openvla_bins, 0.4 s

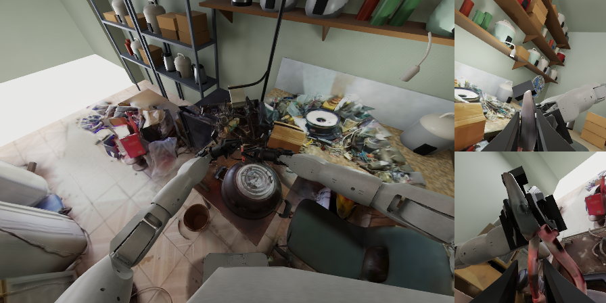R 83 7 710, -99 -11 10, 12 -18 98, 26. L 61 -48 694, 87 -39 -30, -5 53 -85, 18. Base. Head 0 54. Camera 837, -1 -59 -80

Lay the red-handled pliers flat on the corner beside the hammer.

142 130 130 127 132 124 77 116 132 126 133 129 133 0 128 128 128 128 128
